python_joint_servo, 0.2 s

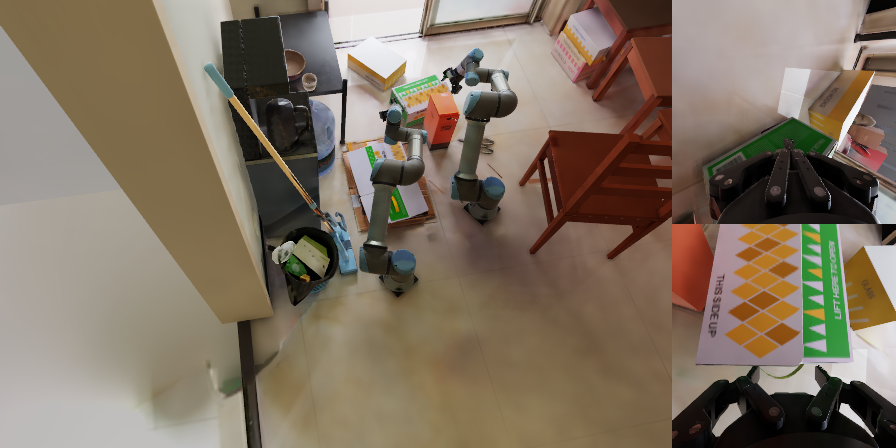R joints 42 -51 77 -121 -70 57, 667 -695 96, 31 18 -93, 93 -26 26, 87. L joints 40 -24 49 -165 -91 68, 755 -378 86, 49 -58 -65, 69 -20 70, 0. Camera -453 1099 2271, 35 -30 -89, -64 -76 0
right.servo_j([0.741, -0.885, 1.340, -2.108, -1.218, 1.002])
right.gripper.move(0.087)
left.servo_j([0.706, -0.421, 0.858, -2.875, -1.582, 1.179])
left.gripper.move(0.000)

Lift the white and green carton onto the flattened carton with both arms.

right.servo_j([0.746, -0.887, 1.347, -2.113, -1.218, 1.007])
left.servo_j([0.696, -0.407, 0.829, -2.863, -1.574, 1.172])
